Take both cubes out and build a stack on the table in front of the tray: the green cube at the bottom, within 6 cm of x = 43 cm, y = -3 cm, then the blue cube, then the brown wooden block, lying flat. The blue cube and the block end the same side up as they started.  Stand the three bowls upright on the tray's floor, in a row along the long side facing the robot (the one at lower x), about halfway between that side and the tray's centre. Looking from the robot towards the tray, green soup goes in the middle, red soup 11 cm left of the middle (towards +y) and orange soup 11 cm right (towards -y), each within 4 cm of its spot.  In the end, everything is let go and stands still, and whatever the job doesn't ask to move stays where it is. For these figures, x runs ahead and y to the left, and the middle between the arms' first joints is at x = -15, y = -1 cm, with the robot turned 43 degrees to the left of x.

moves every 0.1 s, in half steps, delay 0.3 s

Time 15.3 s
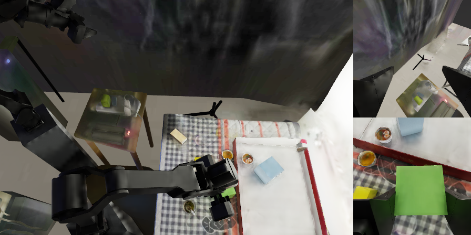C558 R537693299552584514526500403050 L425630423560563549562501422086

hold
hold
hold
R499500502500498500536
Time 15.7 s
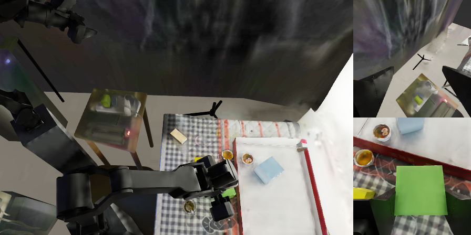C558 R537694299552584514526500403050 L425630423560563549562501422086

R500498500498498499536
R500498500500500500533
R500500500500500500512
R500476500
R500452500
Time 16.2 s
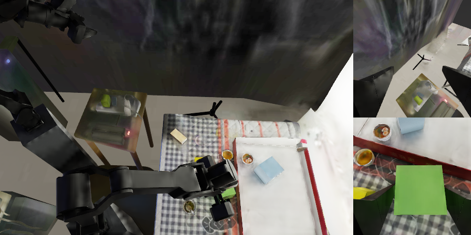C558 R537694299552585514526500404088 L425630423560563549562501422086

R502412507500506503500
R499390510500512506500
R503402531501520508483
R503432549501524511483
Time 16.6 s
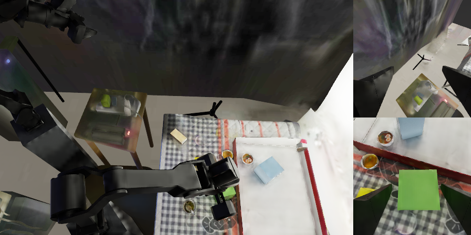C558 R537688299551585514526500403086 L425630423560563549562501422086

R507480582500534516495
R510514603502542520500
R511550611500542521500
R512564601502540520500
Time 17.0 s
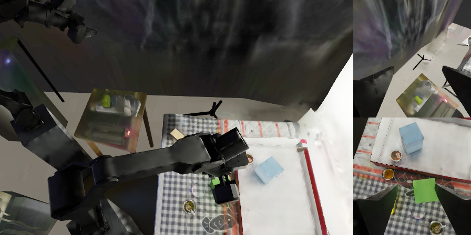C558 R539671309546589505509502400070 L425630423560563549562501422086

R510564566500526513500
R507552535499514507500
R505526512
R503508505
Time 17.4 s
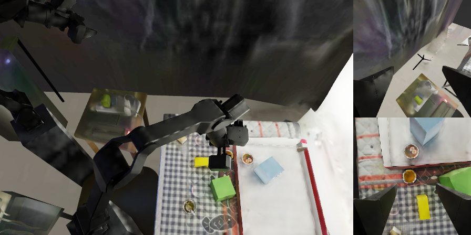C558 R540681328535594495484501401068 L425630423560563549562501422086

hold
hold
hold
R507516498
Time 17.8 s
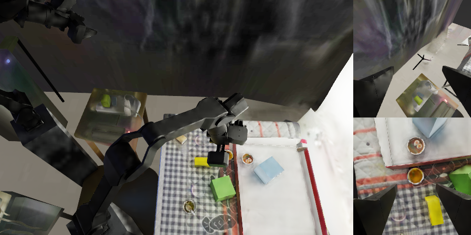C558 R541686331533594494479500402068 L425630423560563549562501422086

R514534496
R518550494
R519554495
R515542497
R513528497
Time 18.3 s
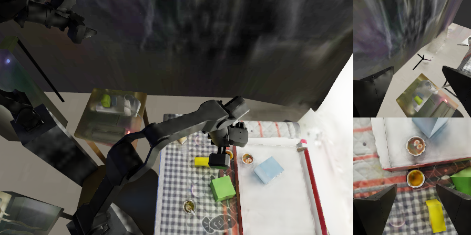C558 R543692330533594493479500402068 L425630423560563549562501422086

R507518498
R504514498
R500506500498500499460
R500502500498500499460
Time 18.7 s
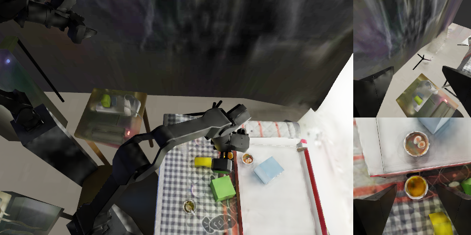C558 R545698329533594493479500402068 L425630423560563549562501422086

R500500500500500500460
R500500500500500500463
R501500498500500500463
R500500500500500500463
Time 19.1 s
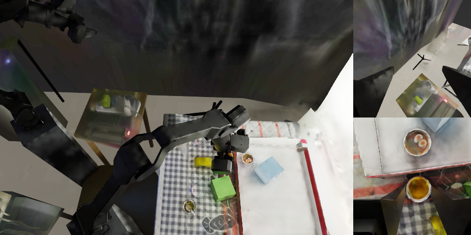C558 R546699329533594493480500402037 L425630423560563549562501422086

hold
R500478500
R500456500
R503434490501498498490
R504424480
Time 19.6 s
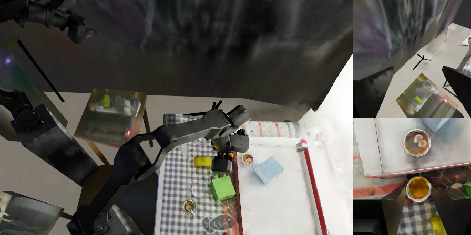C558 R546699329533594493480500402037 L425630423560563549562501422086

R516436440500494500490
R526452407500490500490
R535474381497486500490
R536486376498484499490
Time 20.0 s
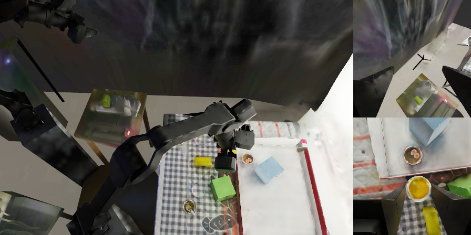C558 R547686326534594494481500402037 L425630423560563549562501422086

R536502373498484499490
R537514372500484500490
R536532379500486500490
R535542383498486499490
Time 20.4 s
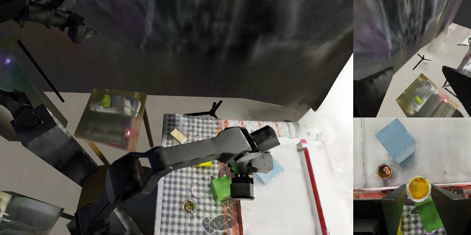C558 R554681303534594497490500401037 L425630423560563549562501422086

R531554411499490502490
R527560437499494502490
R520550473
R515538489
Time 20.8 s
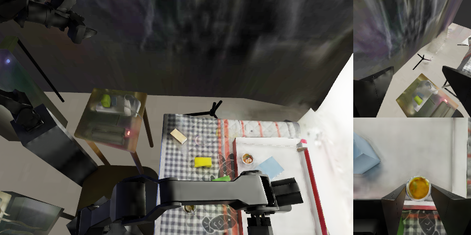C558 R562689276534594500500500400037 L425630423560563549562501422086

R507522498
R503516500
R501508498
R500504500
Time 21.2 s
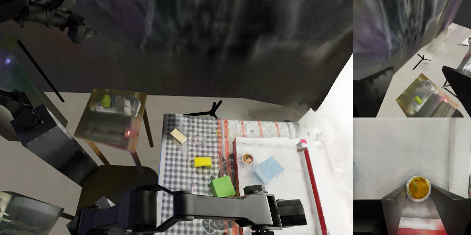C558 R565698273534594500501500400037 L425630423560563549562501422086

hold
hold
hold
hold
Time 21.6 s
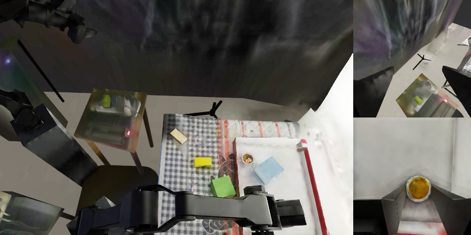C558 R565698273534594500501500400037 L425630423560563549562501422086

hold
R498502499500500500529
R500502500500500500529
R500500500500500500527
R502498501500500500507
R493478499
R482458500
R451436506501500498505
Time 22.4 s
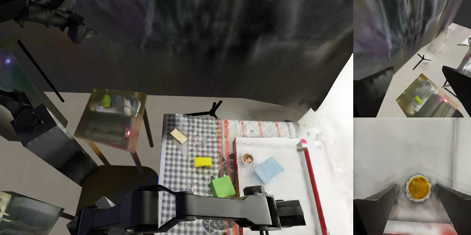C558 R565699273534594500501500400065 L425630423560563549562501422086

R424426509501498496505
R396432518500498494500
R384444523501498493500
R376462526501498493500
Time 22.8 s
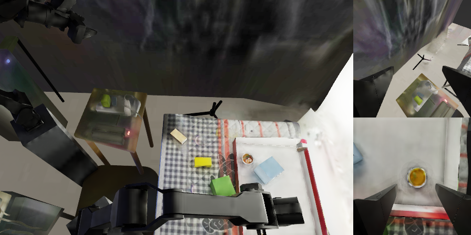C558 R559689274535594501502500400068 L425630423560563549562501422086

R373472527501498493500
R370490527501498493500
R370502527501498490500
R383524524499498492500
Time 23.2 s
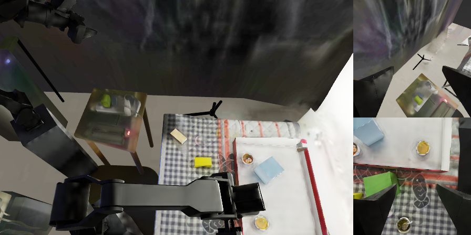C558 R535678279539592502504501400070 L425630423560563549562501422086

R394540521
R434548510500500497500
R469546506
R492526501
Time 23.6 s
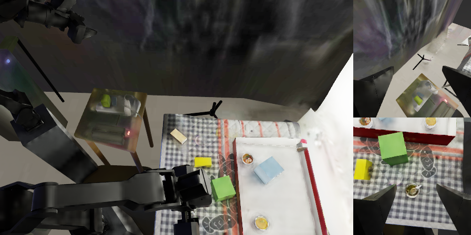C558 R508681284544590503506500400070 L425630423560563549562501422086

R497508500
hold
hold
hold
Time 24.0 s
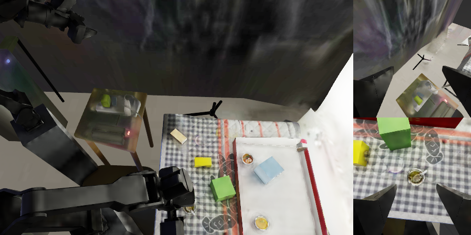C558 R504687285545589503506500400070 L425630423560563549562501422086

R508516499
R517532499
R523544501
R524548502
R520540501
R516528500
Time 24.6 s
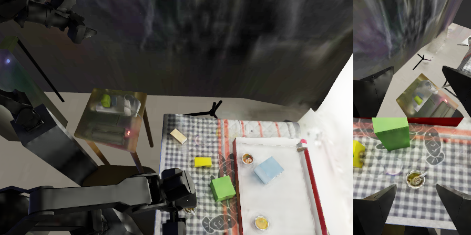C558 R506691285546589502505500400070 L425630423560563549562501422086

R508518499
R506512500
R503506500500500500460
R500502500500502500460
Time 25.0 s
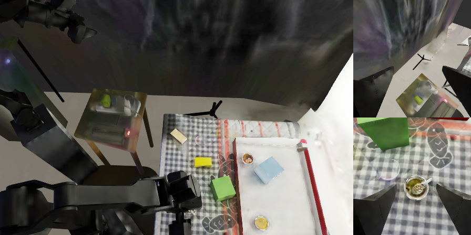C558 R510698285546589502505500400070 L425630423560563549562501422086

R499500502500500500460
R498502499500500500462
R498502499500500500463
R500500500500500500463
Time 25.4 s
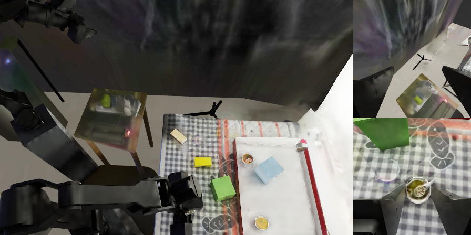C558 R510699285546589502505500400038 L425630423560563549562501422086

R498500499500500500463
R498500499
R500476500
R500450500
R517418504500496500490
R534402510
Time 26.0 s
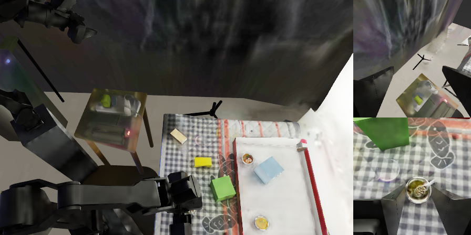C558 R510698285546589503505501400037 L425630423560563549562501422086

R572402516500490497490
R602412525501486498490
R623432530500482500490
R628446534500482500490
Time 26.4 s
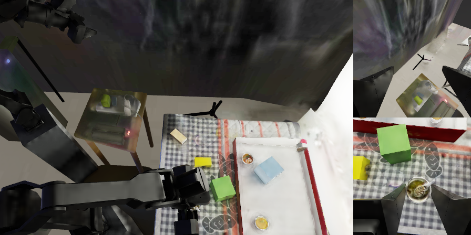C558 R515682286545589503507500400037 L425630423560563549562501422086

R620484531500482500490
R611512530500482500490
R599562528500484500490
R596590529501484498490
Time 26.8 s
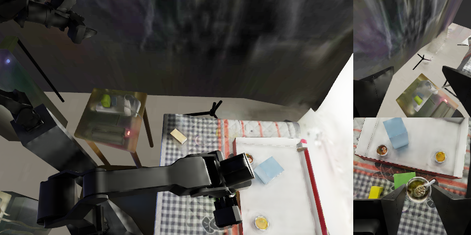C558 R539670293545589509518500402037 L425630423560563549562501422086

R576602525500488500490
R561592520498492499490
R541566513
R526544509
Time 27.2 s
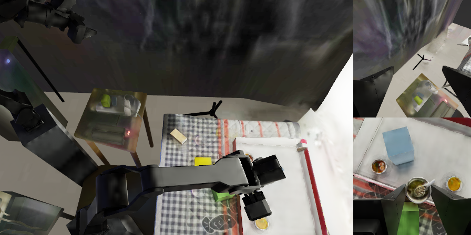C558 R560687299543589515530501405037 L425630423560563549562501422086

R515524504
R510516503
R506508502
hold
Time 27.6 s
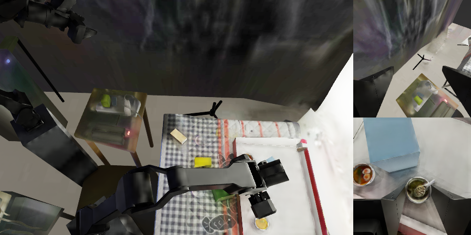C558 R565697301543589515532501405037 L425630423560563549562501422086

hold
hold
hold
hold
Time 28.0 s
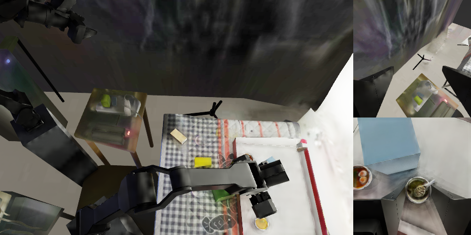C558 R567698301544589515532500405037 L425630423560563549562501422086

R501502498502498501529
R500500500502498501529
R498500499500500500528
R500498500500500500507
R493476499
R488456495
R492426506502488494520
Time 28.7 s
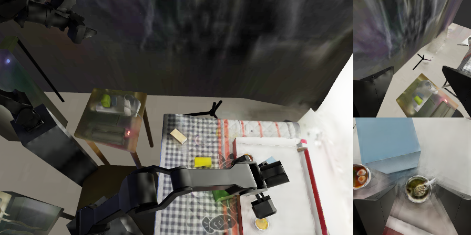C558 R566699301543589515532501405067 L425630423560563549562501422086

R503402518503474490520
R516410531505470488509
R523428538503472490500
R527470533504482493500
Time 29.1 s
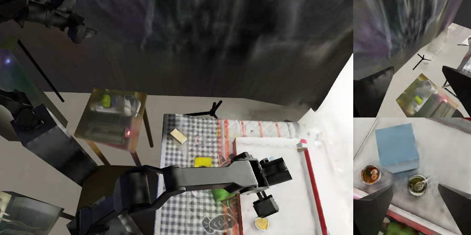C558 R565689302544588518537501407082 L425630423560563549562501422086

R525502526503488497500
R514514514
R505504504
hold
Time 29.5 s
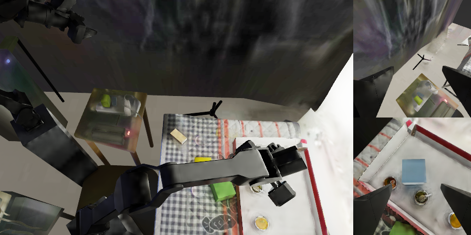C558 R570677308545585528552500415086 L425630423560563549562501422086

hold
R509512508
R518528515498502499500
R527542518
R530550517
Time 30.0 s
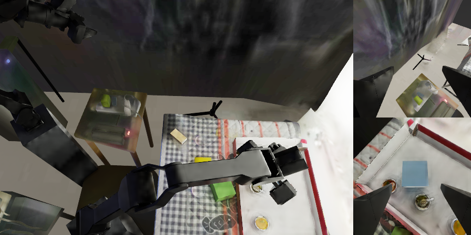C558 R572679310545584529553501415086 L425630423560563549562501422086

R524538512
R515526510
R510514506
R507512504
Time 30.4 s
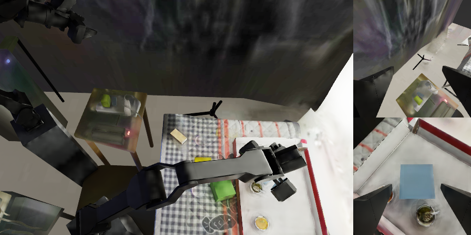C558 R576688313545585528553500415086 L425630423560563549562501422086

R504506501500500500460
R503500500498500499460
R500500500500500500460
R500498500500500500460
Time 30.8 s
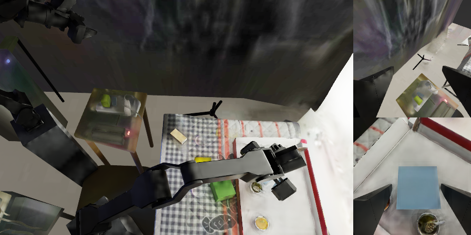C558 R578691314545585528553500415078 L425630423560563549562501422086

R498498499500500500460
R500498500500500500460
R500478500500500500460
R500456500
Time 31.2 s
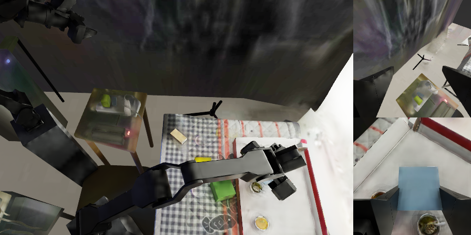C558 R578691314545585528553500415049 L425630423560563549562501422086

R491432495501504498490
R481418492501506498490
R444426479500514500490
R412438468500518500490
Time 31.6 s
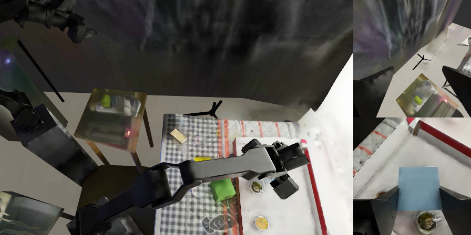C558 R578684314546585528552500415049 L425630423560563549562501422086

R389460459502524501490
R384470455500526500490
R381488458500524500490
R384498458500522500490
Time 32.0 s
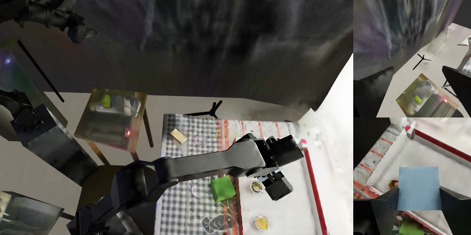C558 R563670308549584523542500409049 L425630423560563549562501422086

R410522467502514501490
R438538477500510500490
R471542488
R488536498
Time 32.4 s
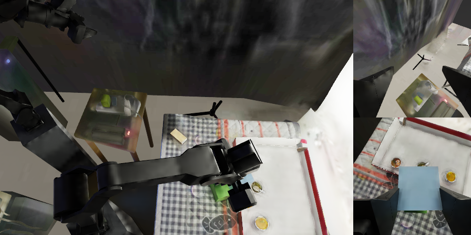C558 R543669301551584516529500404049 L425630423560563549562501422086

R500522500
R500518500
R500510500
hold
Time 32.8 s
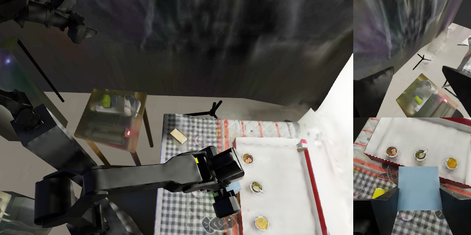C558 R537675299552584513526499403049 L425630423560563549562501422086

hold
hold
R498500499500500503537
R498500499502500501537
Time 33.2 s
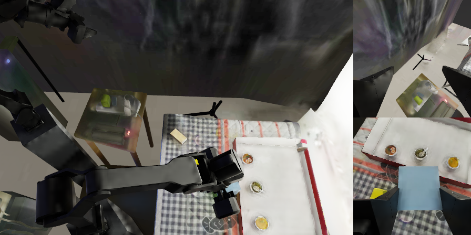C558 R537677298552584513526499403049 L425630423560563549562501422086

R500500500500500500533
R500500500500500500512
R491480498
R483460496
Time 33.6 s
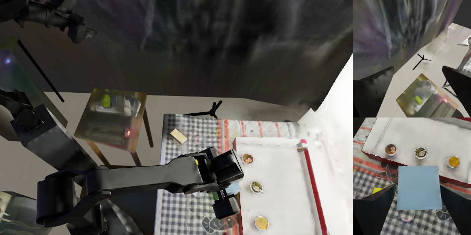C558 R537677298552584514526500403088 L425630423560563549562501422086

R466434497497480500500
R456420500494460500500
R448432522490432502472
R447452542489416504472
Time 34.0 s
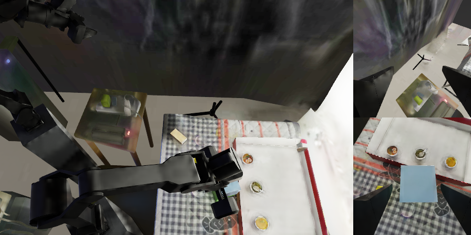C558 R535672298551585514527500404085 L425630423560563549562501422086

R451486561487404503486
R458508569487404503508
R463528576486404504500
R465532575488404505500
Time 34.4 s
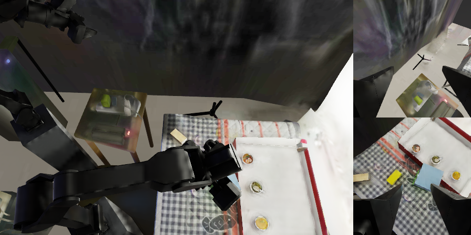C558 R525660303539587532569496428055 L425630423560563549562501422086

R464538577487404503500
R463542578487404503500
R461550584487404503500
R459558589489404504500
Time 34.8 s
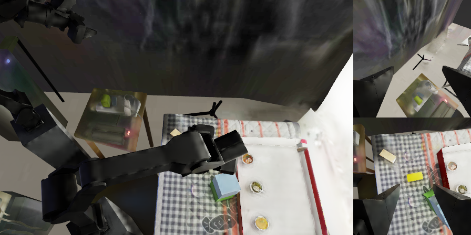C558 R517666320507591542600494496057 L425630423560563549562501422086

R461564587490420502500
R462566583490434502500
R472554558493460502500
R482542534496478502500
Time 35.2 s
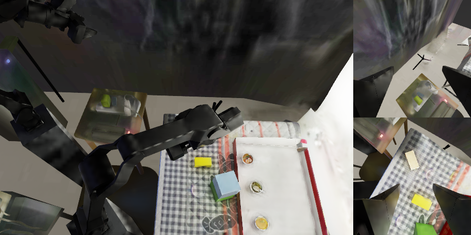C558 R508677338481593531582498557057 L425630423560563549562501422086

R494522513500492500500
R499508504
hold
hold
